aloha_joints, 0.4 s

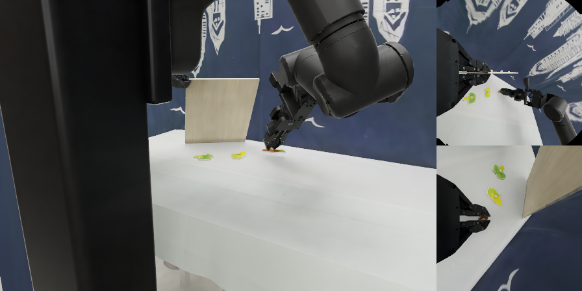R joints -2 -31 27 -122 -8 61 26, 403 -79 43, 39 50 -77, 78 -62 0, 12. L joints 79 54 15 -155 -12 7 8, 254 141 237, 77 -53 -35, -62 -53 -57, 6. Camera -516 -463 321, 81 52 -28, 54 -84 1
[1.380, 0.948, 0.262, -2.704, -0.218, 0.124, 0.133, 0.05, -0.029, -0.538, 0.463, -2.137, -0.134, 1.061, 0.446, 0.11]

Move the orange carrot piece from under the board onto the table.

[1.380, 0.948, 0.262, -2.704, -0.218, 0.124, 0.133, 0.00, -0.041, -0.526, 0.460, -2.046, -0.131, 0.994, 0.443, 0.00]
